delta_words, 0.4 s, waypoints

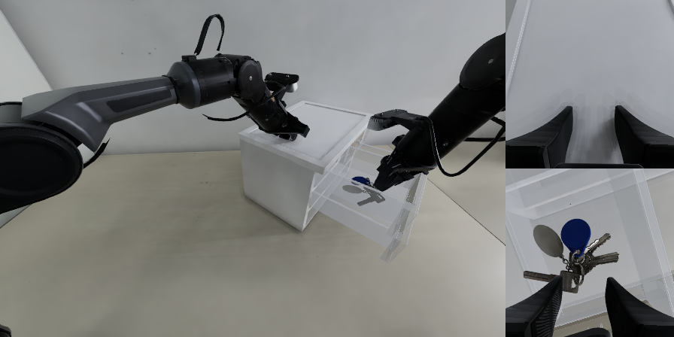R 271 265 289, -15 97 19, 90 5 44, 38. L 76 218 431, 47 72 51, 73 0 -69, 39. Camera 462, -3 61 79, 100 4 0

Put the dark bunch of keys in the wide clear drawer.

R left 4 down 19 tipnear 4 ccw 1 tipleft 1 L left 3 down 11 near 2 tipnear 1 tipleft 2 close 1
